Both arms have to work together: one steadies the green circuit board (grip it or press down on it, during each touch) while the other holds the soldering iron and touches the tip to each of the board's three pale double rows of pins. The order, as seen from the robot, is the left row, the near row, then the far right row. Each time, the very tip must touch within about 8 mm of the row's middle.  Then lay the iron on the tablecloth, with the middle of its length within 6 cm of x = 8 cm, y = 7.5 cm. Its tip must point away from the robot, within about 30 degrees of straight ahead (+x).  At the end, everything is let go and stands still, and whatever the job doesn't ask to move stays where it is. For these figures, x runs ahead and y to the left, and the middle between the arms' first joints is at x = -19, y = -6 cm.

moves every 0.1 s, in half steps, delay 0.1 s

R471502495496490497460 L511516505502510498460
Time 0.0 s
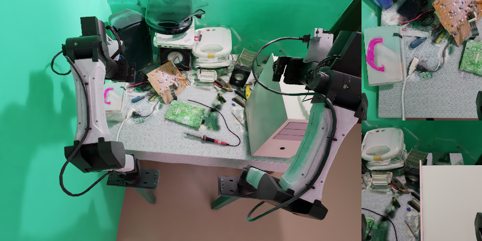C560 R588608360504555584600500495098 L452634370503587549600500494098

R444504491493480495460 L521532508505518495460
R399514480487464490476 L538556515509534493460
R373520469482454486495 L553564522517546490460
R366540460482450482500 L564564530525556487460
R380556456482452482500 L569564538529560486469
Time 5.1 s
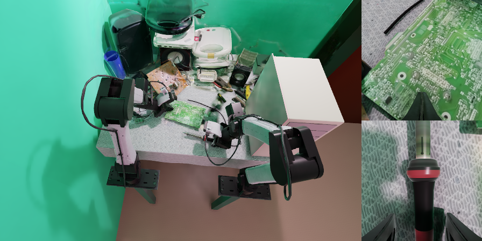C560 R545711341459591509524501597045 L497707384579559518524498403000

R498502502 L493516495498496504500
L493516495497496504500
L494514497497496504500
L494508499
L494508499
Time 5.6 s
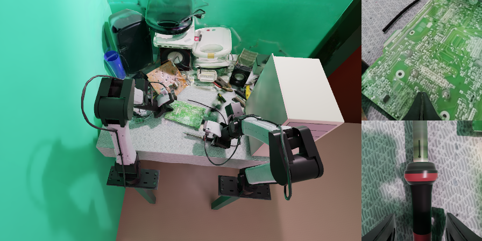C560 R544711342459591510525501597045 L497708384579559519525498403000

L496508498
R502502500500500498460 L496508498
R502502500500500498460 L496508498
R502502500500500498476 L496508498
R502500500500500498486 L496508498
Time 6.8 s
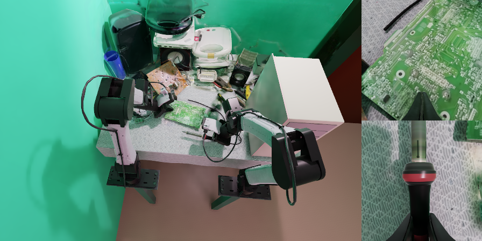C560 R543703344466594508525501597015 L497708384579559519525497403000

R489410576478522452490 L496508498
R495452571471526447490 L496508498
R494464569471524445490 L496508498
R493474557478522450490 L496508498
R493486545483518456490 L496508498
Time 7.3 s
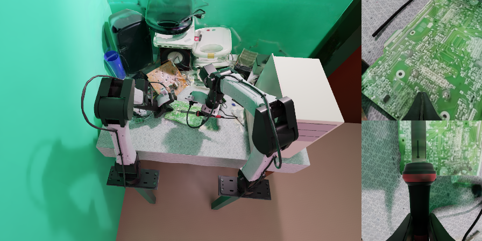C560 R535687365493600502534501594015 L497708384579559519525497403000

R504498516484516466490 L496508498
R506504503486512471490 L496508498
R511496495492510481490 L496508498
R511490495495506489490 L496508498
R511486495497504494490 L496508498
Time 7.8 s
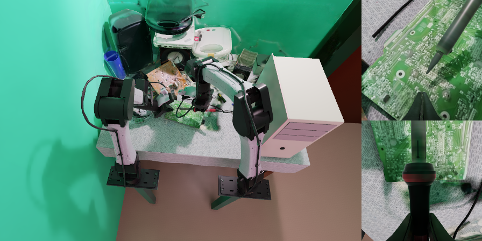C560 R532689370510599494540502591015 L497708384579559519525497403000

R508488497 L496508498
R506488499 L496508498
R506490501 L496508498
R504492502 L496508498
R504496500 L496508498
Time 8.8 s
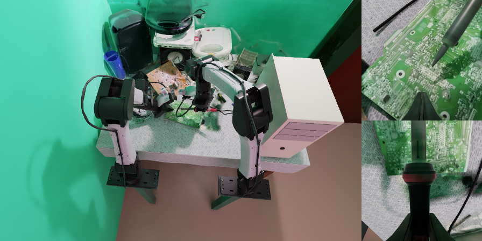C560 R533687369513599492541502591015 L497708384579559519525497403000

R498506500 L496508498
R498514498498498498490 L496508498
R498518496496498497490 L496508498
R500520496494498497490 L496508498
R500516498 L496508498
R498508498 L496508498
L496508498
L496508498
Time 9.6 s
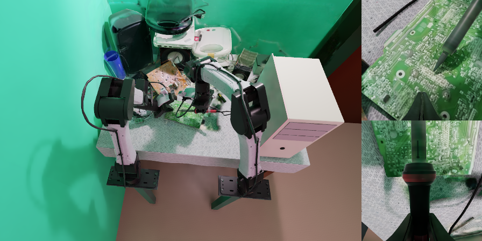C560 R533690369514598490541504591015 L497708384579559519525497403000

L496508498
L496508498
L496508498
L496508498
L496508498
L496508498
R498500498 L496508498
R498500498 L496508498
L496508498
L496508498
L496508498
L496508498
L496508498
L496508498
L496508498
L496508498
R496502498 L496508498
R494504497500498500490 L496508498
R494506497 L496508498
R496508498 L496508498
R498512500498500498490 L496508498
R498514502 L496508498
R500512502 L496508498
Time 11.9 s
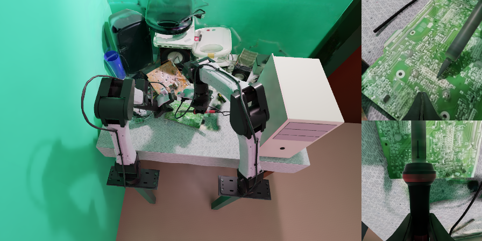C560 R532690368514598490540504592015 L497708384579559519525497403000

R500500500 L496508498
L496508498
L496508498
L496508498
R502488498502500502490 L496508498
R503474494506500503490 L496508498
R518466482506502503490 L496508498
R531460470506504503490 L496508498
R549466454502508502490 L496508498
R560476446498510500490 L496508498
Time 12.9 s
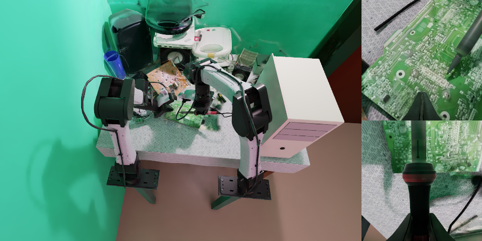C560 R534688365515598490540504592015 L497708384579559519525498403000

R557494453494510497490 L498508498
R548504466494510497490 L496508498
R528506482496506497490 L496508498
R519502490 L496508498
R512496497 L496508498
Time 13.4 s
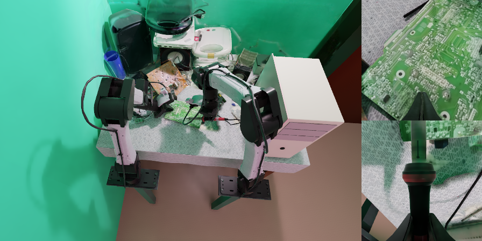C560 R541689358517597484544507590015 L497708384579559519525497403000

R510496497 L496508498
R510496497 L496508498
R510496497 L496508498
R510494497 L496508498
R506494499 L496508498
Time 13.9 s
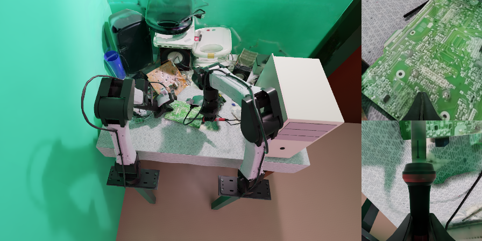C560 R542689358517597484544507589015 L497708384579559519525497403000

R502494500 L496508498
R500496502 L496508498
L496508498
L496508498
L496508498
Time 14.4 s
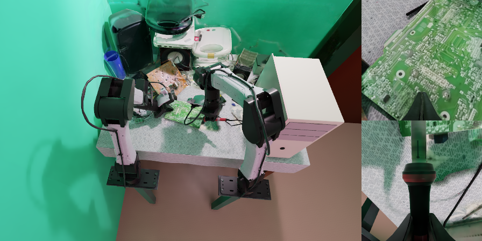C560 R543688358516597484545507589015 L497708384579559519525497403000

R500502500 L496508498
R500502502498500500490 L496508498
R500504502 L496508498
R500506502496500498490 L496508498
R498508502 L496508498
R498510502 L496508498
R498510502 L496508498
R498510502 L496508498
R498510502 L496508498
R498510502 L496508498
R498510502 L498508498
R498508502 L496508498
R500500500 L496508498
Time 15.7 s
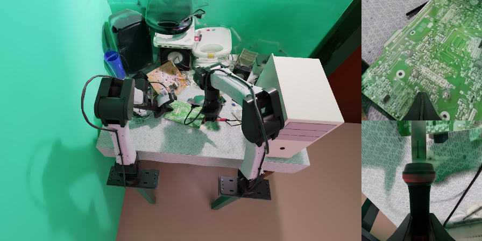C560 R543689358517597483545507589015 L497708384579559519525497403000

L496508498
L498506498
L498506498
R502488498504500502490 L498506498
R503476496509500505490 L498506498
R514468500511506505490 L498506498
R525462505513510506490 L496506498
R536472516511516505490 L496506498
R543484525506518503490 L498506498
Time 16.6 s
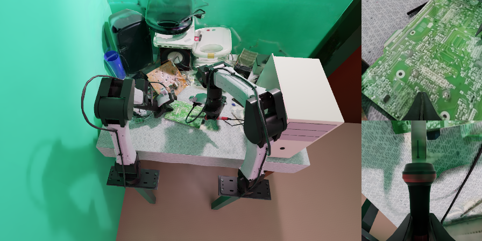C560 R545687359515598486548506587015 L497708384579559519525497403000

R535498524502516502490 L498506498
R525504525500512500490 L498506498
R510510515 L496506498
R501510508 L498506498
R498502504 L498506498
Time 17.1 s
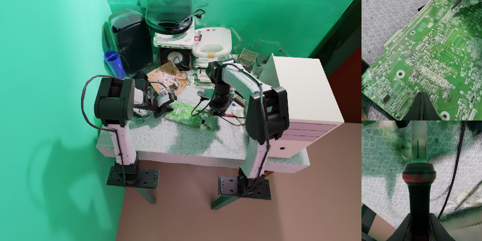C560 R551687363513598484556506582015 L497708384579559519525497403000

R498498504 L498506498
R498498504 L496506498
R498498504 L496506498
R498498504 L498506498
R498498504 L498506498
L498506498
L498506498
L498506498
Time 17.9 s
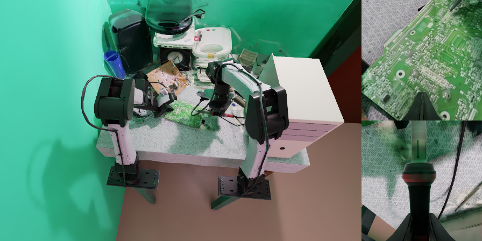C560 R551688364513598485556505582015 L497708384579559519525498403000

L498506498
L498506498
R498500500498500500490 L498506498
R496502498 L496506498
R496504498 L496506498
R498508496496500498490 L496506498
R498512496494498497490 L498506496
R498514498494498497490 L498506496
R500512496494500499490 L498506498
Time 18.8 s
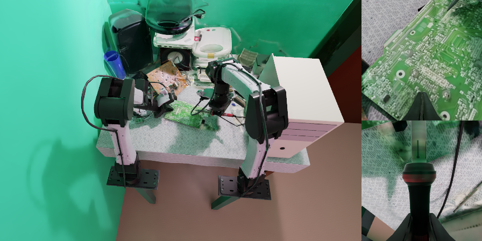C560 R551688364513598485556505582015 L497708384579559519525498403000

R500506496 L498506498
R499504494 L498506498
R499504494 L498506498
R499504494 L498506498
R499504494 L498506498
R499504494 L498506498
R499504494 L496506498
R500500500500500500490 L496506498
L498506498
L498506498
L498506498
R493492491504506502490 L489478495497492506500
R488482481508512503490 L481450492495486509500
R464472466517526508490 L456406483494474513500
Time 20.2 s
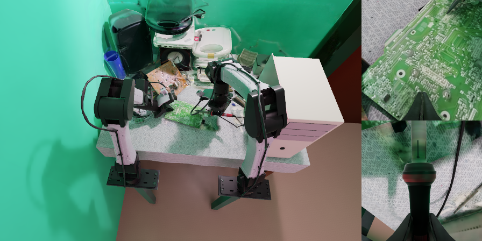C560 R551689364513598484557506582015 L496708383577561520527497404000

R438460453526538513490 L437362477493466511500
R404466455534546518490 L412346470495462507540
R383478464537552522490 L396356460493462505540
R372502475537558522490 L387374451489462505540
R367516484537562524490 L388382443487466506540
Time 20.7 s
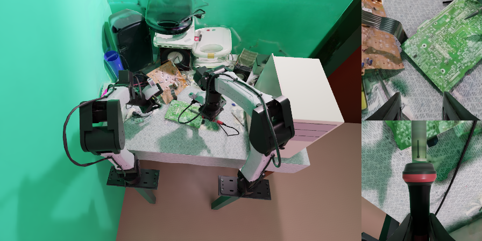C560 R537685355508600495570498572015 L478688380561571535551499414042

R362524491539564525490 L392380441489468505540
R359524499542566527490 L394378438491472505534
R354528510544566527490 L410388442495476505518
R353538516541566525490 L429400444496482502508
R354552522541568523490 L458418455500490500500
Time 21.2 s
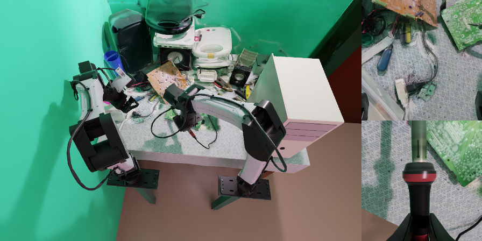C560 R511692348500599512587494549015 L451670372543580543574497433097

R350550528544566527490 L476430465504496500500
R365542537544560529490 L497446478508502497500
R386536538542554529490 L509456489510504497500
R420524540535546526490 L516462498512506497500
R442518535531538522490 L515460504516506496500
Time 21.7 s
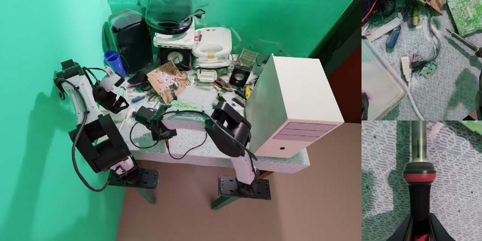C560 R488707347501596528598493521015 L444664366538583541578495438097

R461508531525526519490 L513458508518506498500
R469502528522518515490 L513458508518506498500
R477502525518512514490 L513462508518506496500
R482506520513508510490 L515470506513504494500
R486504516511506509490 L511482505509502495500
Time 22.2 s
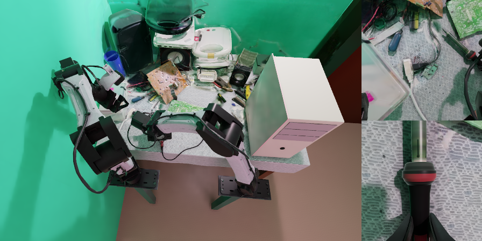C560 R484710350500594535600497509015 L445661367538582543577498436097

R490504513511506507490 L506492503503500496500
R491504511509506505490 L502498502
R493504511509504505490
R495504511509504505490
R493504511509504505490
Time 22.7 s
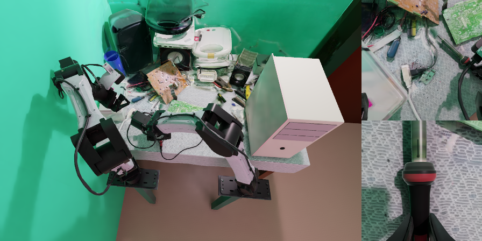C560 R483711350498593537600498509015 L446659367541579545576497436097

R495502509506504503490
R498502504
hold
hold
hold
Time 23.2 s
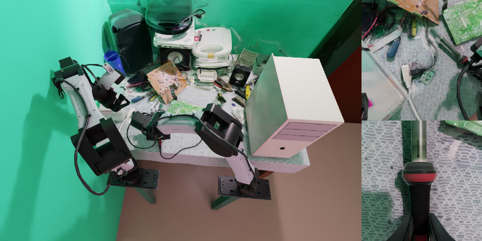C560 R482711352497592540600500507015 L446659367541579545576497436097

R502500500500500498534
R502500500500500500534
R502500500500500500525
hold
R498496500
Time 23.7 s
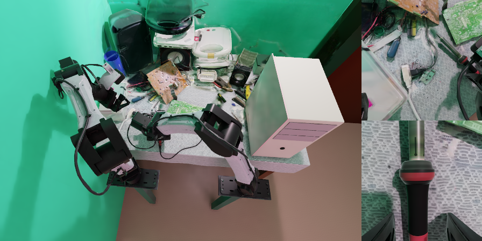C560 R482712352498592540600500507047 L446659367541579545576497436097

R498496500
R498496500
R500442500
R504390500
R508344501
R512314501
R518360498
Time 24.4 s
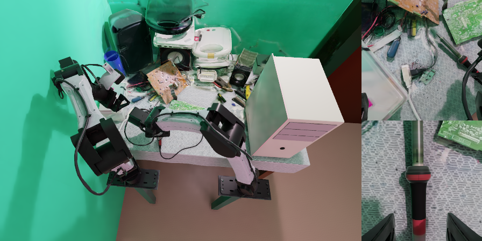C560 R482700352497592540600500507047 L446659367541579545577497436097

R521424493
R523478491495498491500
R517494494495498493500
R508492497
R502490500
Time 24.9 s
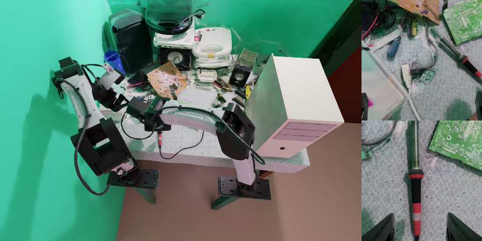C560 R484687351497591540600500507047 L446659367541580545577497436097

R500490502
R498490502
R496490502
R498494502
R498494500
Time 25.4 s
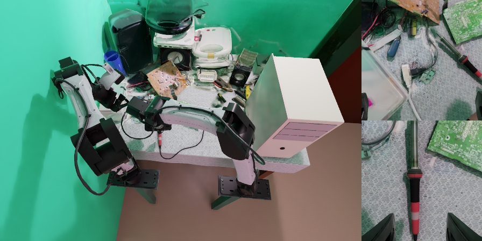C560 R484687351498592540600499507047 L446659367540580545577497436097

hold
R498496498
R498496498
R498496498
hold
R498496500
R500496500
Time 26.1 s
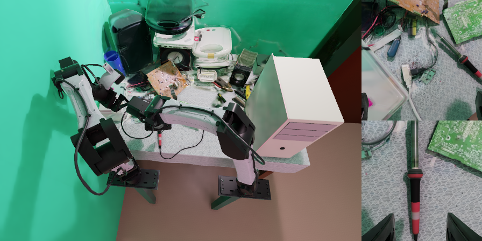C560 R484687351497592540600500507047 L446659367540580545577497436097

hold
hold
hold
hold
hold
hold
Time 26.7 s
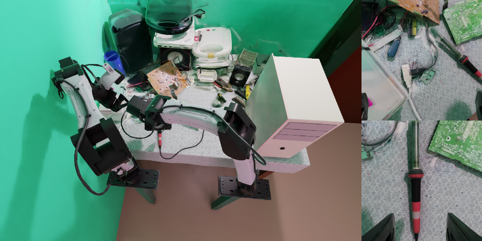C560 R484686351497592540600501508047 L446659367540580545577497436097

hold
hold
hold
hold
hold
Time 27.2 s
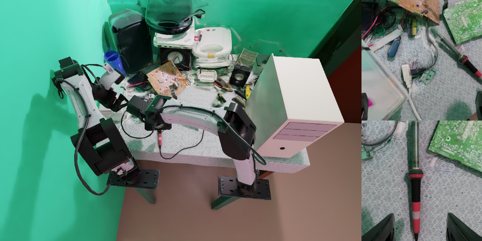C560 R484686351497592540600501507047 L446659367540580545577497436097

hold
hold
hold
hold
hold
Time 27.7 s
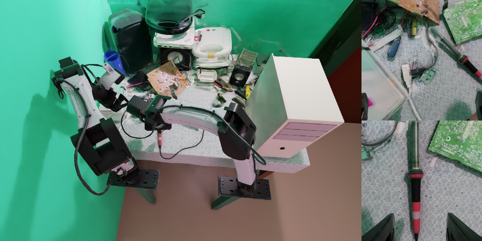C560 R484686351497592540600501507047 L446659367540580545577497436097

done
